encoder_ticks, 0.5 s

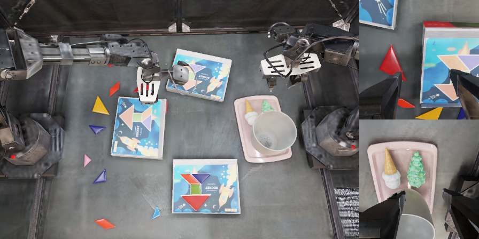R joints -34 -21 40 0 71 50, 127 -281 143, -2 -2 -100, 9 -100 2, 45. L joints 22 15 14 2 60 21, 148 103 73, 2 0 -100, -100 2 -2, 61. Camera -279 25 918, 37 -1 -93, -3 -100 0
1657,1810,2507,2052,2854,2615,45,2295,2219,2210,2069,2725,2283,61

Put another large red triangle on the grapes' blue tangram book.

1657,1810,2507,2052,2854,2615,45,2402,2242,2204,2056,2717,2279,62
